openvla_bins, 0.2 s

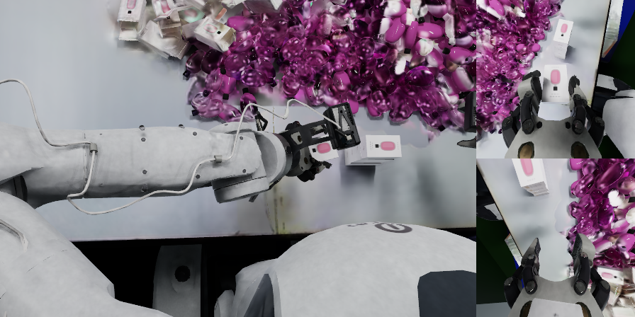R 464 -64 783, -46 9 88, 15 -97 17, 65. L 153 -18 717, 65 -10 75, 27 96 -11, 51. Camera 852, 14 -15 -98

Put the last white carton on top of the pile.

128 128 128 128 128 128 138 150 126 131 130 149 140 102
